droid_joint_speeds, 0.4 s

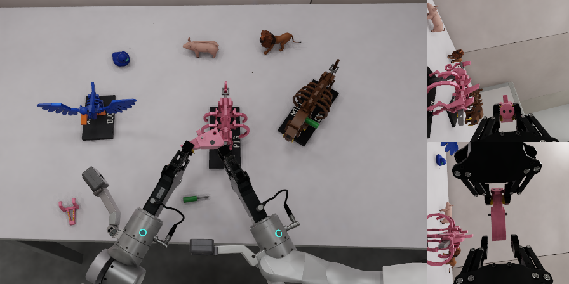R joints 44 38 -99 -108 -25 53 -40, 431 -28 173, 89 43 15, -17 0 99, 34. L joints -1 44 46 -112 -120 -25 -18, 444 42 175, 84 -51 15, -18 1 98, 21. Camera 156 -5 848, 41 0 -91, -3 -100 -1

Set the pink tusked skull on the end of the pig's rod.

[-0.04, -0.04, 0.11, 0.06, -0.09, -0.05, 0.12, 0.53, 0.00, 0.00, 0.00, 0.00, 0.00, 0.00, 0.00, 1.00]
